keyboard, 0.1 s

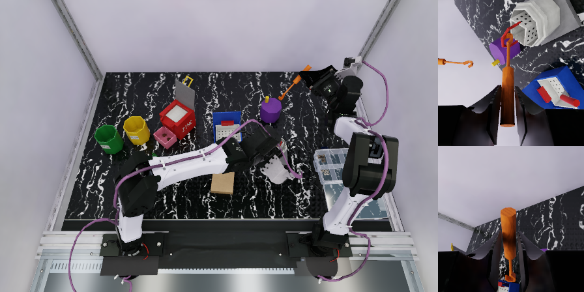R 294 711 706, -34 0 94, 64 73 23, 16. L 144 771 472, 54 68 50, -57 73 -38, 16. Camera 952, -1 86 51, 100 1 0

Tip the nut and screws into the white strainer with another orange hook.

R> x16 L> a1 r4 s1 x16
